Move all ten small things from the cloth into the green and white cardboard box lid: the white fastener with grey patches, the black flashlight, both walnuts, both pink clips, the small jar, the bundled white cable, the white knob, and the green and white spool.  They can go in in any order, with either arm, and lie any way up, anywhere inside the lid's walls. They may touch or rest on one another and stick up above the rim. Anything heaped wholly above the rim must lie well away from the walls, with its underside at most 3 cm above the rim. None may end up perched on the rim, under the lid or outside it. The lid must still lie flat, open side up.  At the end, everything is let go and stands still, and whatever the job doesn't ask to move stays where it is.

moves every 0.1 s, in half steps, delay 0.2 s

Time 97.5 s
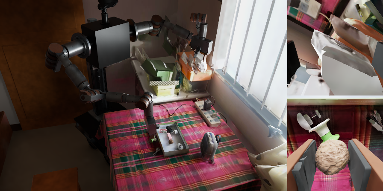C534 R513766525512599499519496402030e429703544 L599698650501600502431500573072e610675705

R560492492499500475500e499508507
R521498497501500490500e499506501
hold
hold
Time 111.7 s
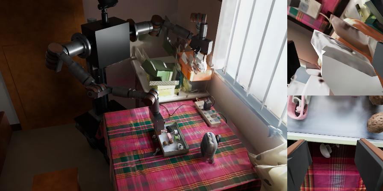C534 R519766534508600501530498405045e438698552 L599698650501600502431500573072e610675705

hold
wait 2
R494508497
R486518495499502501500
R483522495
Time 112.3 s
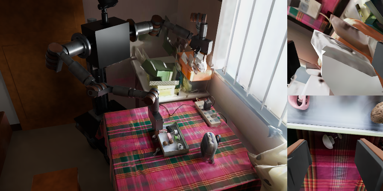C534 R517765535505600501530499404045e438697552 L599698650501600502431500573072e610675705

R490528496
R499530499
R499528501
R499528499
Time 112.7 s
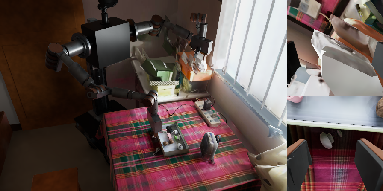C534 R515770534505600500528499404045e436700552 L599698650501600502431500573072e610675705

R500530500
R499528501
R499524501
R499516501
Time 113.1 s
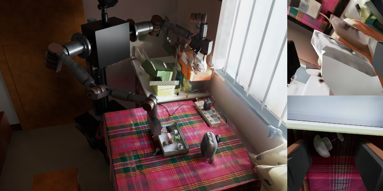C534 R515776533505600500528498404045e437700552 L599698650501600502431500573072e610675705

R499510501
R500504500501500501495
R500500500501500501495
R500498500500500500492
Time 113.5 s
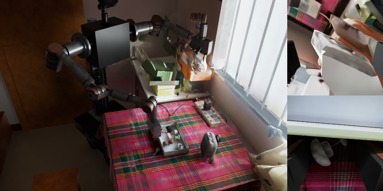C534 R515779533504600500528499404044e437701553 L599698650501600502431500573072e610675705

R500500500500500500492
R500502500500500500492
R500500500500500500492
R500500500500500500492
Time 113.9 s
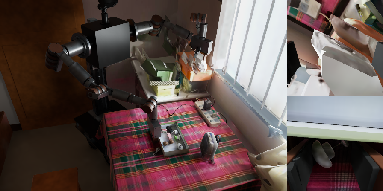C534 R515779534504600501528499404035e437700553 L599698650501600502431500573072e610675705

R500500500500500500492
R500500500500500500495
R500500500500500500495
R500488500500500500506
